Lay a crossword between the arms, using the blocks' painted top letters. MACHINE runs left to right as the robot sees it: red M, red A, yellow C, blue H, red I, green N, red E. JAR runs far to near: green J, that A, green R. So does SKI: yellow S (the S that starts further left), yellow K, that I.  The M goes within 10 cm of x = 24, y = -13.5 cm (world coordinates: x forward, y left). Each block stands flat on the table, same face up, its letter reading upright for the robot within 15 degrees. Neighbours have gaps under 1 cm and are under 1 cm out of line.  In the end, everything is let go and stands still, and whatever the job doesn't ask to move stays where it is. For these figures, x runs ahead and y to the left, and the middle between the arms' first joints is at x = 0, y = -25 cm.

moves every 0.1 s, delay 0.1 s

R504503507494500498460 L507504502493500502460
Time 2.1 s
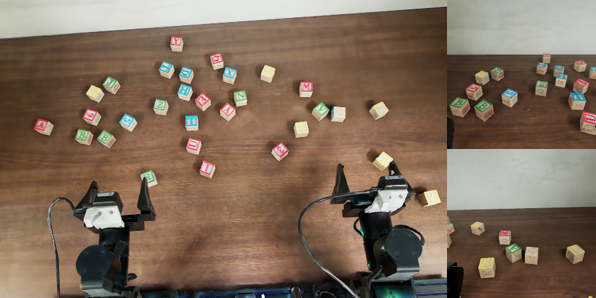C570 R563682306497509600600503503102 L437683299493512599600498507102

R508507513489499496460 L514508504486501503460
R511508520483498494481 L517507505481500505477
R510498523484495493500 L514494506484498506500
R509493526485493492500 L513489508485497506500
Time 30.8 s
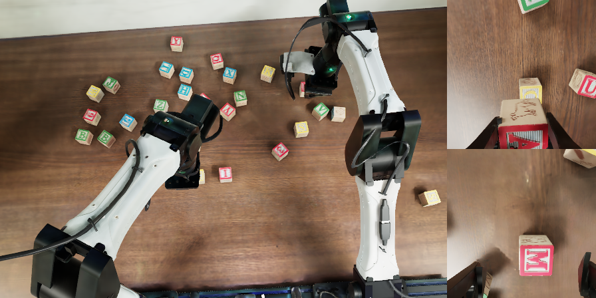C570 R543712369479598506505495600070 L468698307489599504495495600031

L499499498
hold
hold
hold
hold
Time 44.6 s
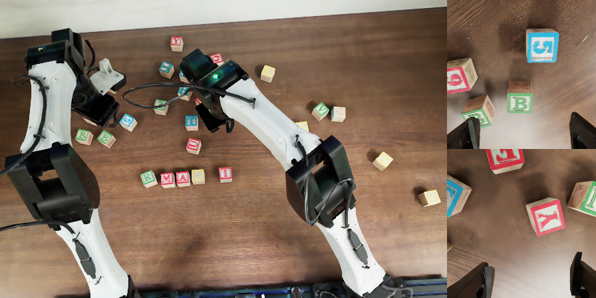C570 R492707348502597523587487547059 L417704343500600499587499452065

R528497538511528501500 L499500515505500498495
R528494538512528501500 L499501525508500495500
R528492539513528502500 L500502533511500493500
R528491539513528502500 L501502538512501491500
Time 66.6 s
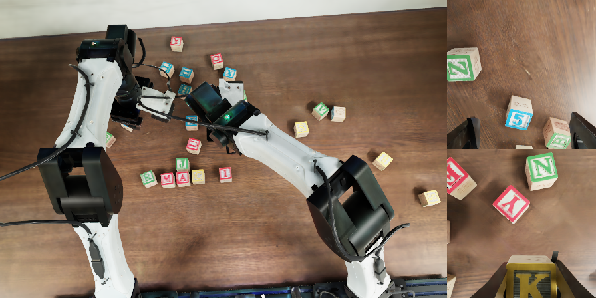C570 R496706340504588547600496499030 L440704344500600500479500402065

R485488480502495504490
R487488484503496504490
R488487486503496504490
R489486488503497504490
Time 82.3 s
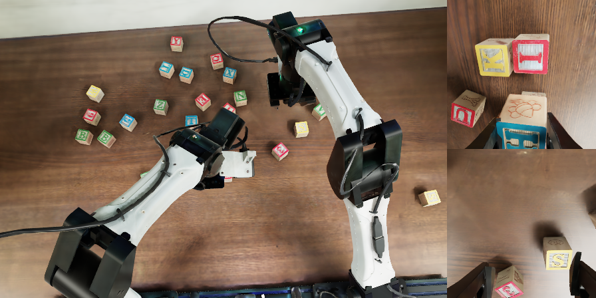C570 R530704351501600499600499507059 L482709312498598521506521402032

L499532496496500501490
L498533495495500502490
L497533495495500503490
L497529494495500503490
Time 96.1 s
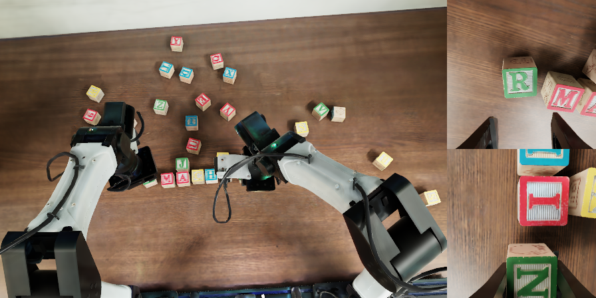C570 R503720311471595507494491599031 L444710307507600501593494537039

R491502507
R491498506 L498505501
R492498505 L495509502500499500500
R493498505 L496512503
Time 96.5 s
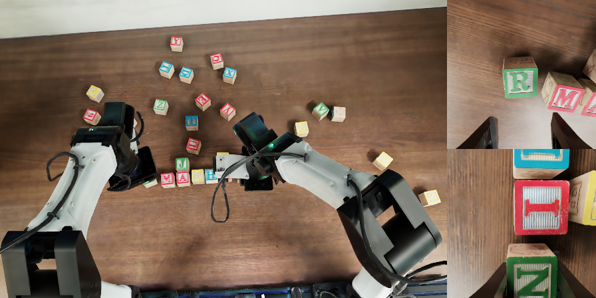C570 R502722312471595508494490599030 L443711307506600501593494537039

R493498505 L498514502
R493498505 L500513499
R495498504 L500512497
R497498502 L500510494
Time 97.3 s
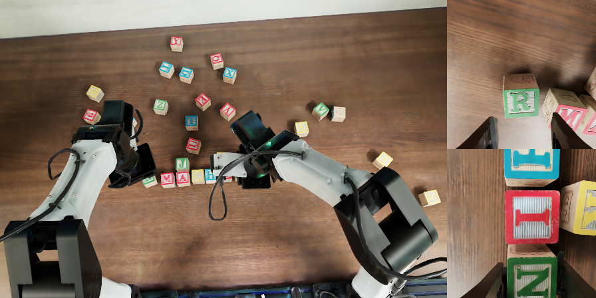C570 R500722313470595508494490599050 L443713310506600502592493538039

R499498500 L500506493
R500484499501500501500 L500504496
R502470497502500502500 L500502498
R504461497501504502500 L500507501
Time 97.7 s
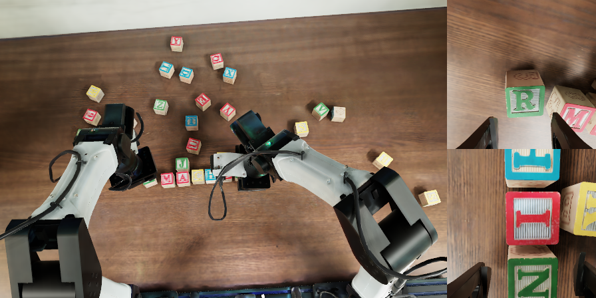C570 R500721313470595507494491599064 L443715308507600501592494538039

R504455499501509502500 L500513504
R508460505500515501500 L500515504
R514467508498520500500 L500514503
R521476512497524499500 L500510502
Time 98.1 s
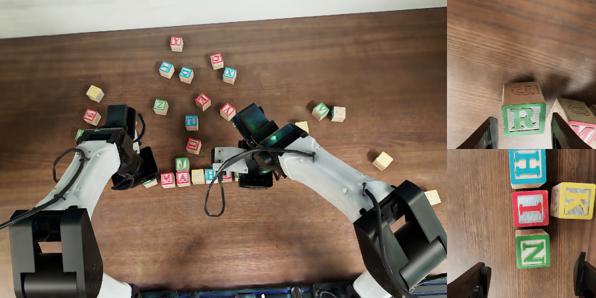C570 R501711312471595506502494600064 L443719310507600501592494538039

R525479516498526498500 L500507502
R530484519498527497495 L500504500500500500461
R531488520497527496495 L500502500500500500461
R532492519497527496500 L500501500500500501471
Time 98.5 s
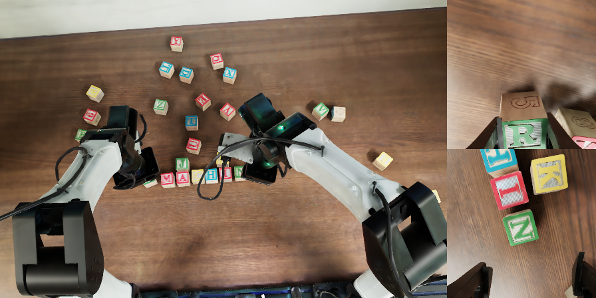C570 R507707314474596506525501597061 L443721311507600501592494538031

R532496519496527495500 L500501500500500500471
R533501517495527494500 L498487503503500501471
R533504517495527493500 L497473506506500501490
R534504517495528493500 L496459504506501501490
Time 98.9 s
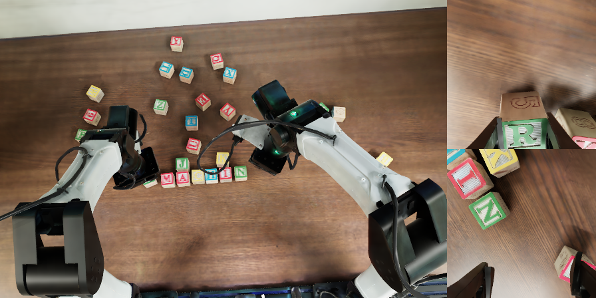C570 R514706320479597507549504587060 L442721310507600501592494538031

R534502517496528494500 L495446506508503501490
R534500518497528494500 L502442506510506501490
R534500517497527494500 L509444502510509500490
R534500517498527494500 L520456492507512500490
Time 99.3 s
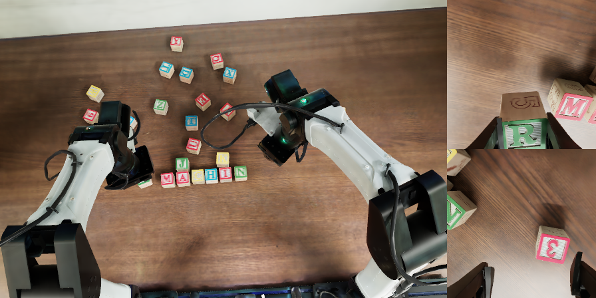C570 R522706324484598507570506571060 L442710307506600500593494536031

R535500516498527494500 L528466488506513500490
R535501516498528494500 L534476483505514500490
R535501516498528493500 L534483479504513500490
R534502516498527494500 L533492475502511500490
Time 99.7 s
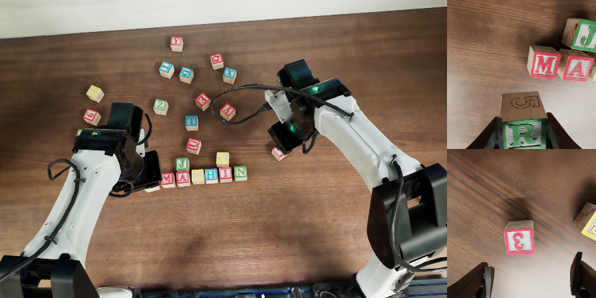C570 R528706329488599508584506554060 L448703303507600502597493525031

R531502515499524494500 L529497475500509500490
R528502512499520494500 L523497479500506500490
R525503510499518494500 L519498485500504500490
R523505510500517495500 L517499490501503500490
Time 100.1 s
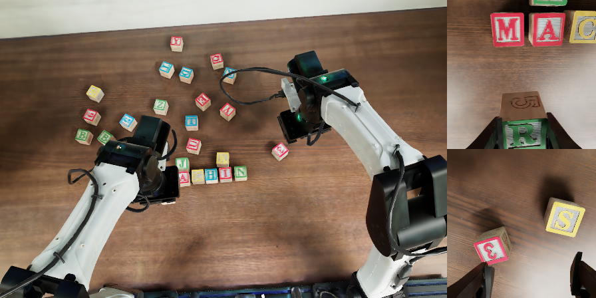C570 R534707334492599508595505531060 L459704295507600499599493511031

R522505510500516495500 L515500491501503500490
R521505508500514495500 L513500494502502500490
R518503507500510495500 L510498497
R515504505500507496500 L507499500
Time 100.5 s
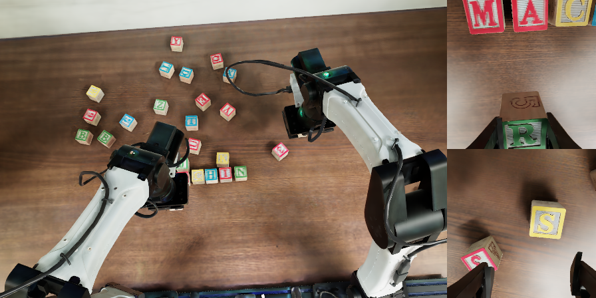C570 R537708336495600508598503519060 L463705293506600497600494507031

R513505506501504496500 L505501502
R513506506501503496500 L504503502
R513507506501503496500 L503504502500500500490
R513507505501503496500 L503504501
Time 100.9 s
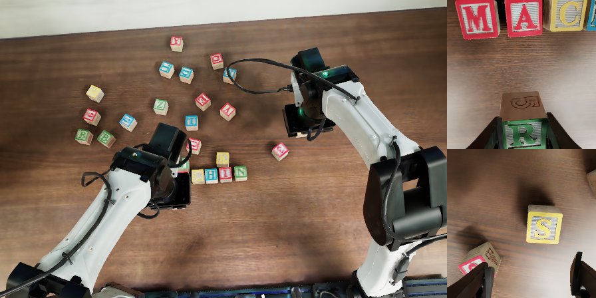C570 R537709337496600508599503516060 L464706293507600499600493507031

R513505504501503496500 L503503501
R513504502500502496500 L502500500
R514503501500502496500 L502499500
R513503501500502496500 L502499499
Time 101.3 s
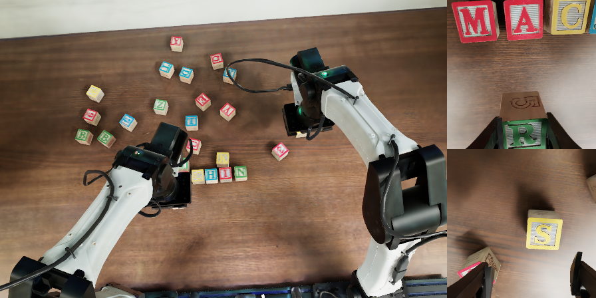C570 R537710338496599509599503516060 L464708294507600499600493507031

R513503501500502496500 L502499499
R513503501500502496500 L502499500
R512503500499502497500 L502499499
R508503500 L502499500
R504502499
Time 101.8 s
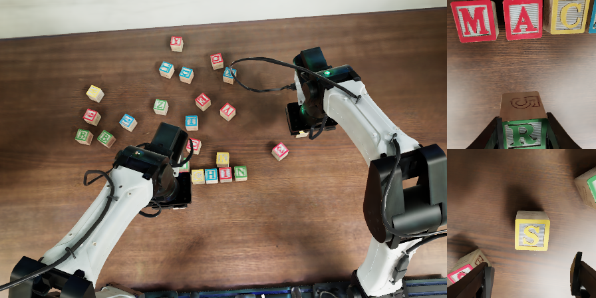C570 R540710339498600510599501514060 L464708294507600499600493507031

R501501498
hold
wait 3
L500505505
L501511509
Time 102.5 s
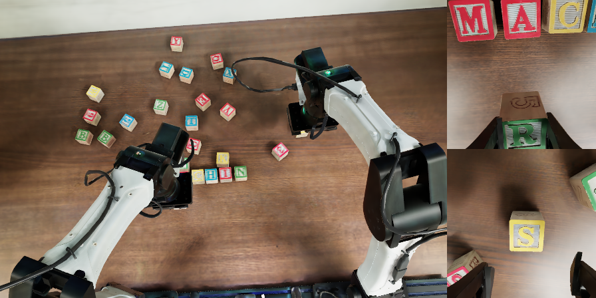C570 R541711339499600509599500513060 L464708294507600499600493507031

L501519512
L499524512
L497524510
L496523507497501500490
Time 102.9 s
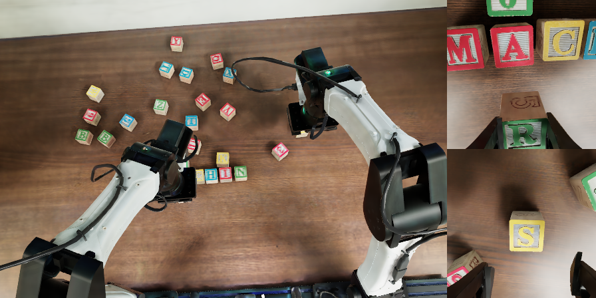C570 R541711339499600509599500513060 L466713299507600501599492507031

L495519506
L495516506
L495513503
L495510502
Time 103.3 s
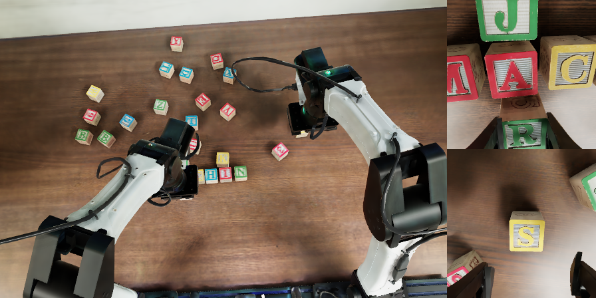C570 R541711339499600509599500513060 L466718301507600500600493507031

L495507501
L495505500
L495504499
L495504500
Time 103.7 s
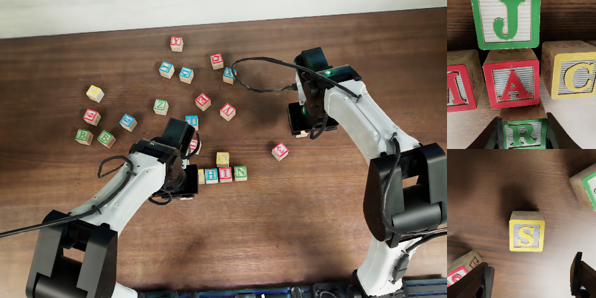C570 R541711339499600509599500513060 L466720302507600499600493506031

L495503500
L497503499
L499502499
L500501499
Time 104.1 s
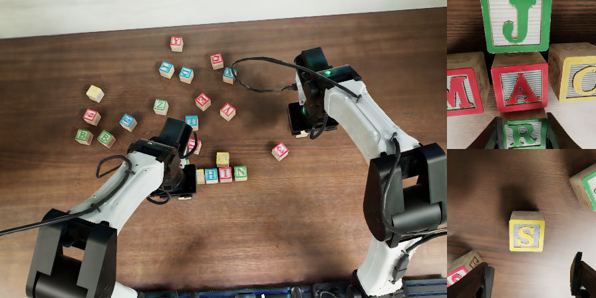C570 R541711339499600509599500513060 L465720302507600499600493506031

L500501499500500500514
L500501499500500500509
L500500500500500500507
hold
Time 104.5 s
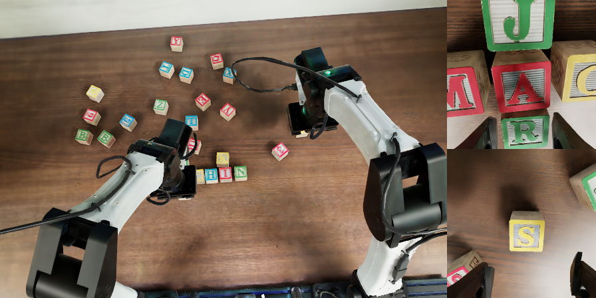C570 R541711339499600509599500513060 L465721302507600498600493506040

L501485503503500499500
L502471506506500498500
L503457506507501498500
L506445509509501498500
L516449519509502499500
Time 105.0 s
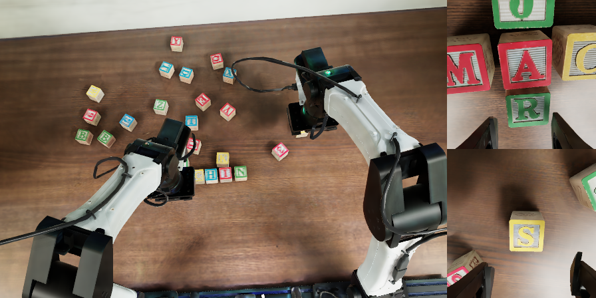C570 R541711339499600509599500513060 L464716300506600497600494506040

L524459524507503500500
L530474527504503502500
L532486528502502503500
L531495527501502504514
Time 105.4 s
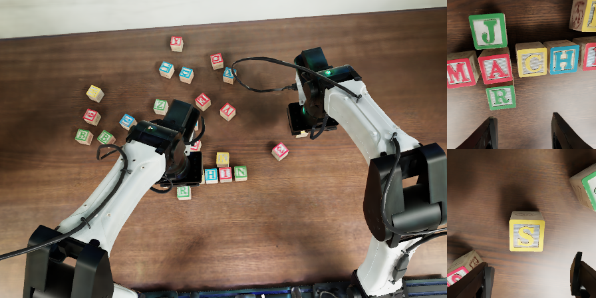C570 R541711339499600509599500513060 L471705306507600500600493501040

L531496528501501505514
L529496527502501505508
L526498525503501504500
L520497519503501503500
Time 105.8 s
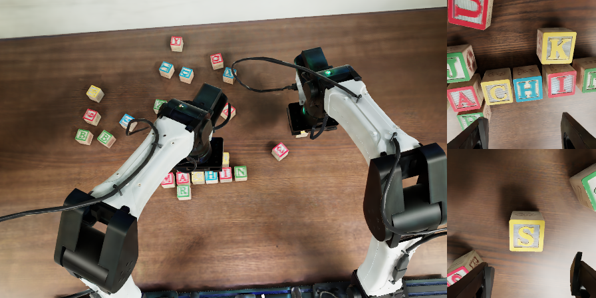C570 R541711339499600509599500513060 L480707314504600498600496498053

L516498516503500503500
L514499513502500503500
L513501512502500503500
L511500510502501503500
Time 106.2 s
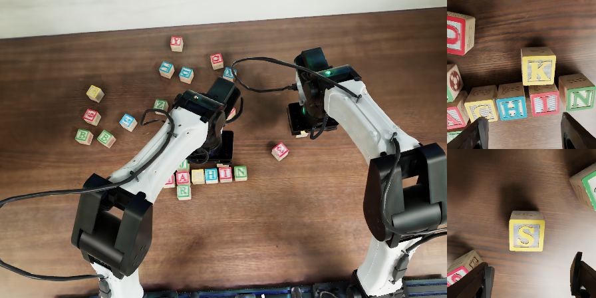C570 R541711339499600509599500513060 L484708317503600497600497497053

L508500508503500503500
L506500506503500502500
L505501505503500502500
L505504504502500502500
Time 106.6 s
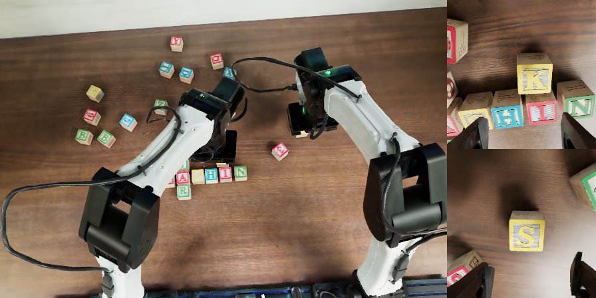C570 R541711339499600509599500513060 L486710319501600496600499496053

L504504504502500502500
L504502502
L504500502
L504500502
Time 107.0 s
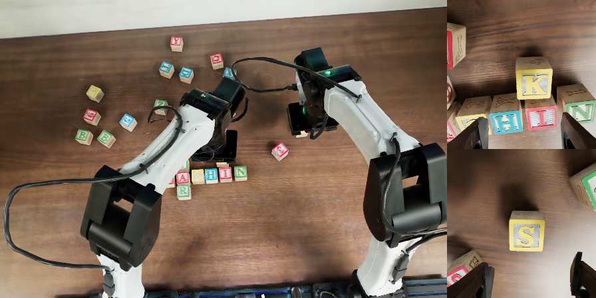C570 R541711339499600509599500513060 L486711319501600496600499496053

L504500502
L503499502
L503499502
L502498503
L501498503
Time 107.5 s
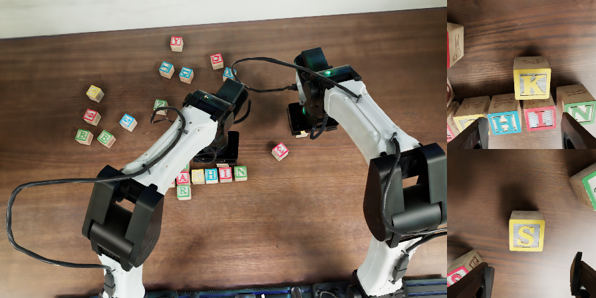C570 R541711339499600509599500513060 L487712319499600497600500496053

L501498503
L502497503
L502497502
L501498501
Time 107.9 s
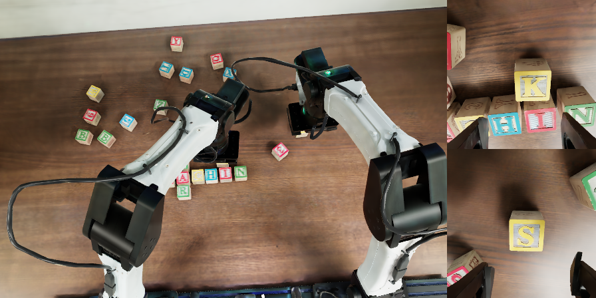C570 R541711339499600509599500513060 L487712319499600498600501496053

hold
hold
L502507503
L504514506
L504521506499499500500
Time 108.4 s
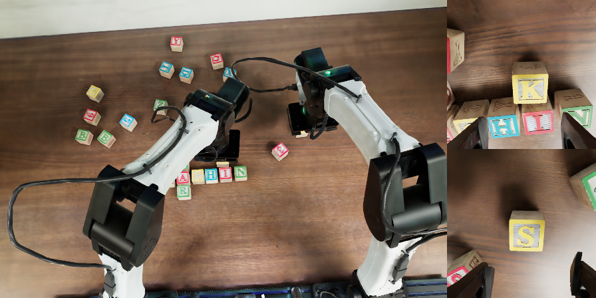C570 R541711339499600509599500513060 L487712320500600499600500496053

L503524504
L502521503
L501518501
L499515498
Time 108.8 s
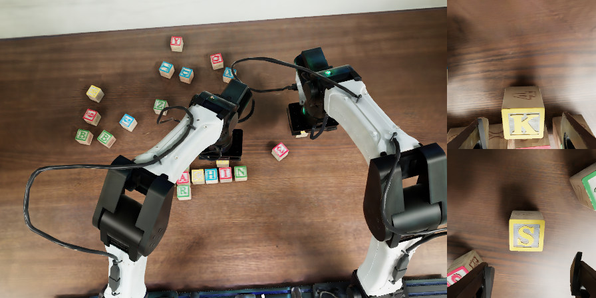C570 R541711339499600509599500513060 L489719323500600499600500497053

L499512497
L498509495
L497508494
L497507494
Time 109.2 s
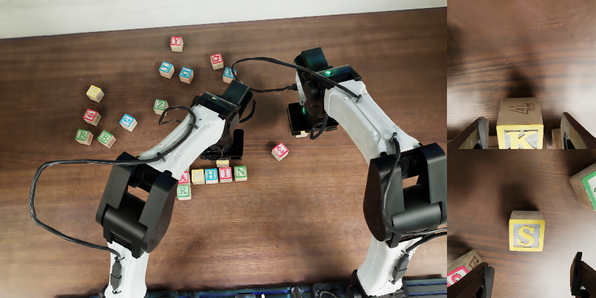C570 R541711339499600509599500513060 L490721324500600500600500497053

L497506494
L497506494
L497507494
R499508502500501500500 L497506494498500501460
R499516505501502500500 L497506494498500501460
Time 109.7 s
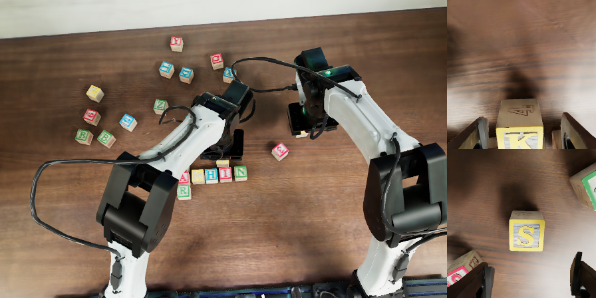C570 R541711339499600509599500513060 L489721324500600499600500497043

R498522507 L498504495499500501467
R497527509 L498501496499500501471
R498529507497502499500 L500501493498495501471
R498530505496502499500 L502500491499489501471
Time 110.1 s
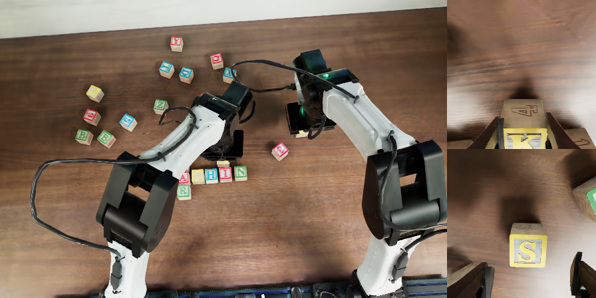C570 R540715341498599512599500513060 L489722324500600500600500497030

R499523505498502499500 L502500491499490500490
R498518506 L502500491498493500490
R499514504 L502500492498497499490
R500513501 L502500492
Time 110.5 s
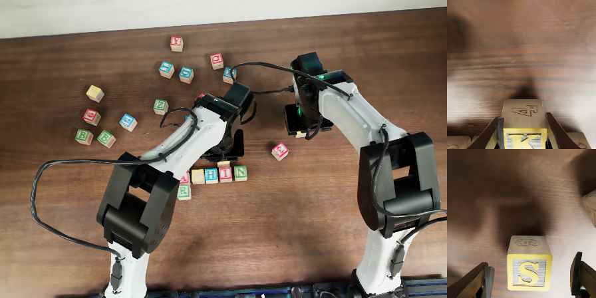C570 R540719342499599511599500513060 L489722324498600500600502506030

R500512501 L502500492
R500512501 L502500492
R500512501 L502500493
R500512501 L502500494
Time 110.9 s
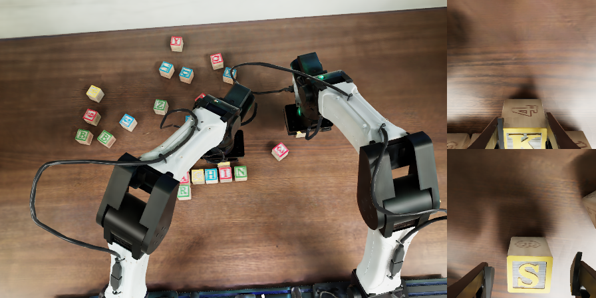C570 R540719342499599511599500512060 L489722323498600500600502506030

R501510501498501499460 L501500496498500499531
R501505501499501500460 L501501497498500499531
R500501502500501500462 L502500499499500499525
R500500502500500500471 L501497505
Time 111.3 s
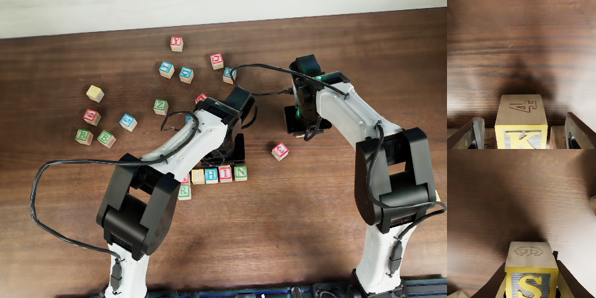C570 R540722342499600509599500511029 L490723321499600497600501506059

R500486502502500500471 L500482508505500499500
R500471503505500501471 L501468511508500498500
R500458501505500501490 L499455510508500497500
R500444500505500501490 L497442510509500497500
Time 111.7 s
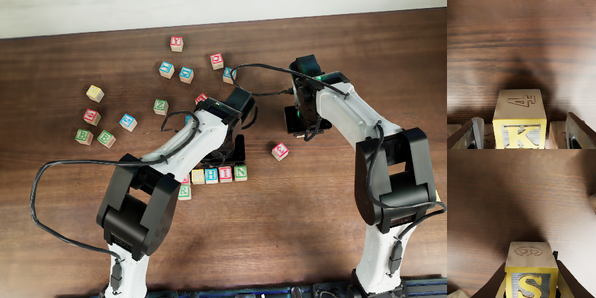C570 R540722341499600507599500511029 L490722319499600496600501506060

R491435504508500502490 L489441507509501497500
R484435505510501502490 L482446505510501497500
R474445501509501502490 L473458499509502497500
R465454496507500502490 L463471494507502499500
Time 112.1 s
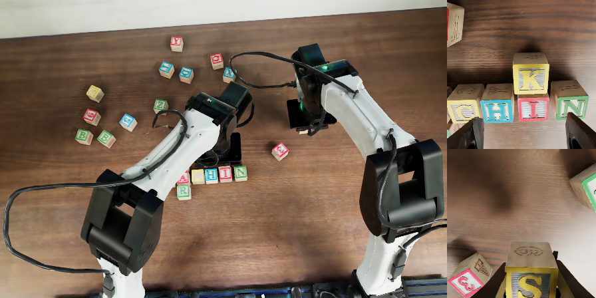C570 R539709340500600508600499510029 L487709316500600498600500505060

R461464495505500502490 L457482489504503500500
R461470495505501502490 L457487488504504500500
R461475495504502502490 L458486489505504500500
R461481493502503501490 L459485492507504499500
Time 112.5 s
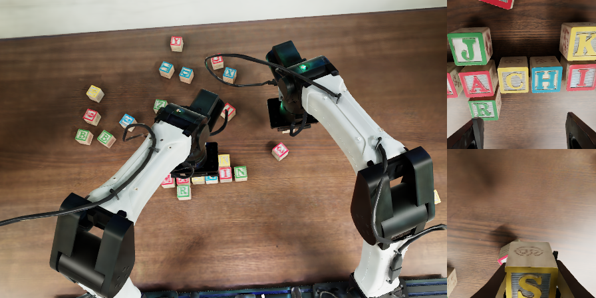C570 R527702337499600509599500511029 L474707309499600496600501505060

R461485493502503500490 L461484494507505499500
R461491493 L461485493507505500500
R462490492500503500490 L462486493506505500500
R461487493 L461487492506505500500
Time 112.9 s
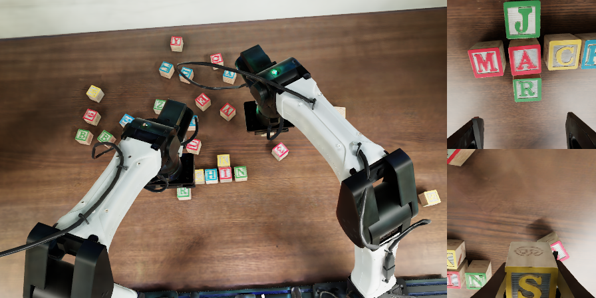C570 R514700334500600509599499510029 L462705303500600496600500503060

R461484494502503501490 L460487491506505500500
R460484493503502501490 L460487488505505501500
R462486492503502501490 L463488488504506501500
R466488493502502501490 L466490489503506501500
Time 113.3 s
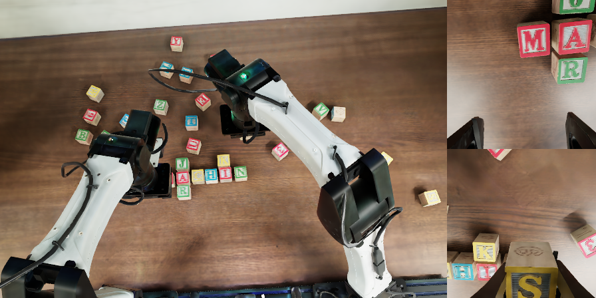C570 R502697331500600509600500509029 L450704298501600498600499502060

R473490495 L472492492503506501500
R479494495 L476493495503505501500
R483496494 L479493497503505501500
R486497493 L481493497503504501500
